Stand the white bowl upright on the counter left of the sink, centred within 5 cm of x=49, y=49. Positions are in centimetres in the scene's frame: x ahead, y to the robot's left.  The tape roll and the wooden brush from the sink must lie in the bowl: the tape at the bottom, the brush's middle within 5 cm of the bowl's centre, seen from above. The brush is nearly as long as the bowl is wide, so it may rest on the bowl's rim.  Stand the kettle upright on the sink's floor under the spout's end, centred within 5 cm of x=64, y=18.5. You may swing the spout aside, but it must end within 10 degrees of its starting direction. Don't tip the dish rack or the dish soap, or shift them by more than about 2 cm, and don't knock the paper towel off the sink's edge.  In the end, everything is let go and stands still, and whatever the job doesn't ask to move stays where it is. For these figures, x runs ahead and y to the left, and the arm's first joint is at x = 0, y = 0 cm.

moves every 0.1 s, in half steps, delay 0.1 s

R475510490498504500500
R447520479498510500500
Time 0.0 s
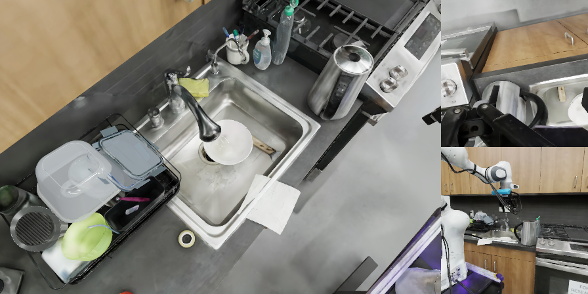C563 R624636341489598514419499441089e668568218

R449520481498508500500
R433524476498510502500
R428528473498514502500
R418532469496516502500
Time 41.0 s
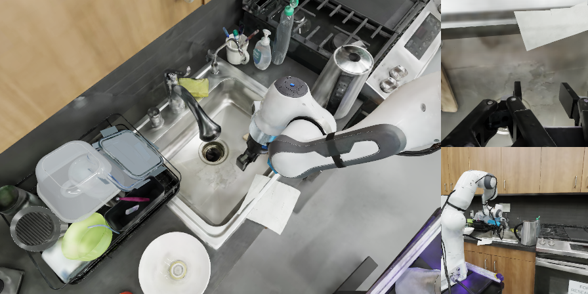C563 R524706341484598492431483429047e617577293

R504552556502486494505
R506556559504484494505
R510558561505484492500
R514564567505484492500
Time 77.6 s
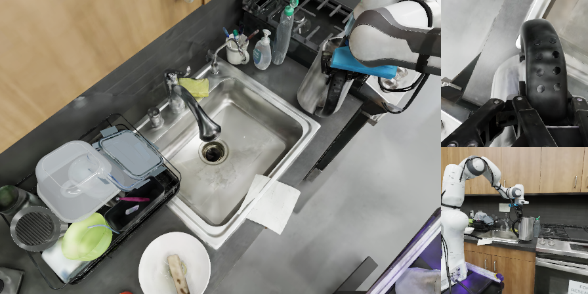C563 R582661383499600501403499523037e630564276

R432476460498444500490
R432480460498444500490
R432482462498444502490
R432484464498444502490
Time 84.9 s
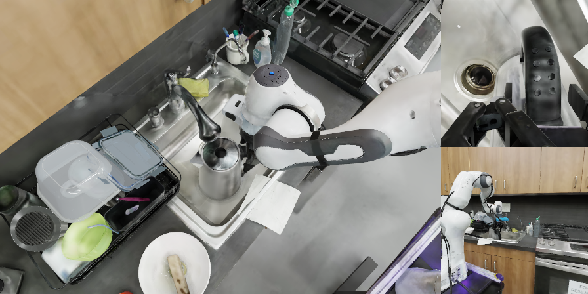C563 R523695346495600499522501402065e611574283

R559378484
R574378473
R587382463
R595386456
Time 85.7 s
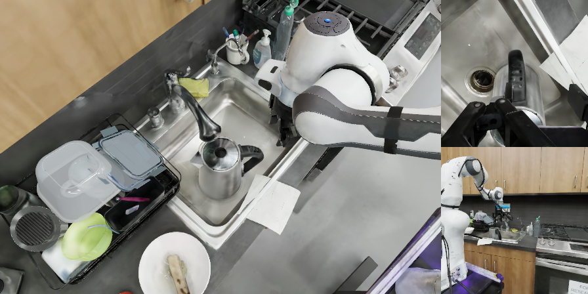C563 R541662342495600499522500402065e626562265

R531482480
R519496483498498504500
R511502487498498506500
R507504488498498506500
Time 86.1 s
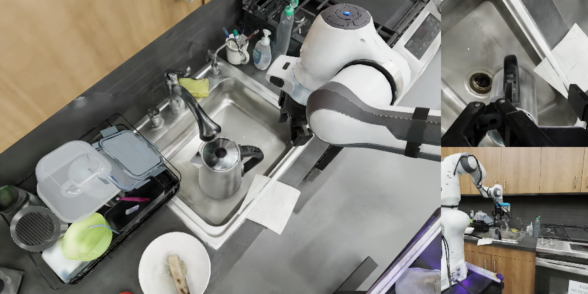C563 R544660340496600500522501402065e629560260

R507502490498498506500
R507500492
R504500496
hold
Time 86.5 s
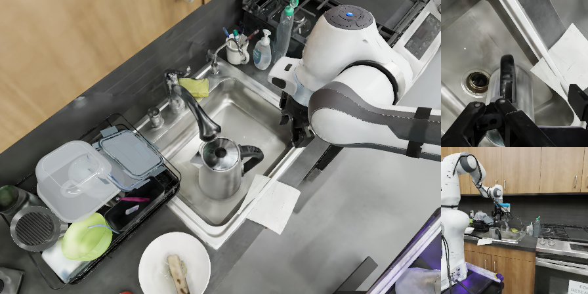C563 R544660340494600498522499402065e630560260

hold
hold
hold
hold
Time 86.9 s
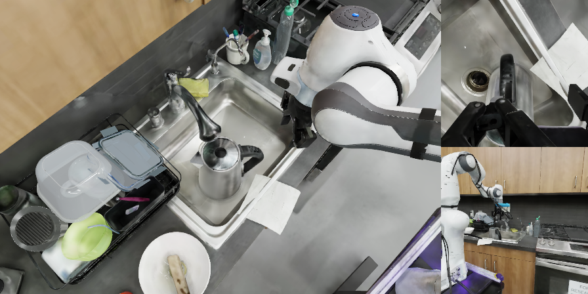C563 R545660339493600499523500403065e630560259

hold
hold
hold
hold
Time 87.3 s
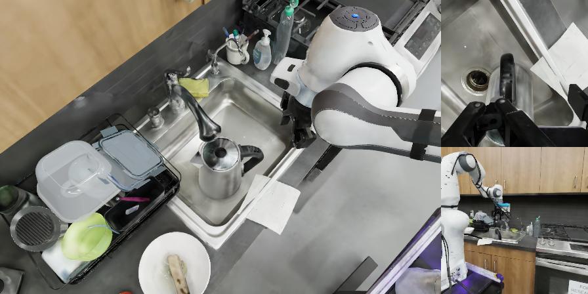C563 R545660339493600499523500403065e630560259

hold
hold
hold
hold
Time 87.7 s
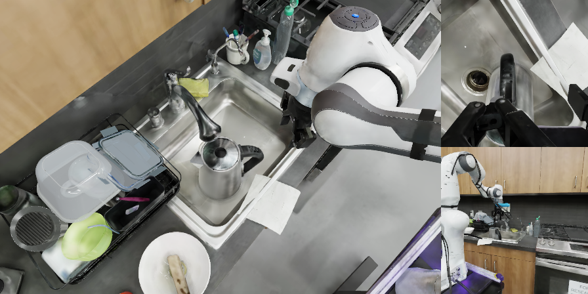C563 R545660339493600499523500403065e630560259

hold
hold
hold
hold
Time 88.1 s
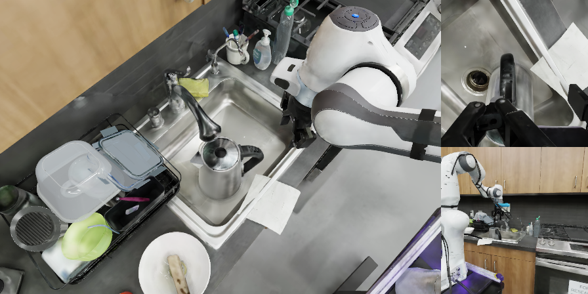C563 R545660339493600499523500403065e630560259

done
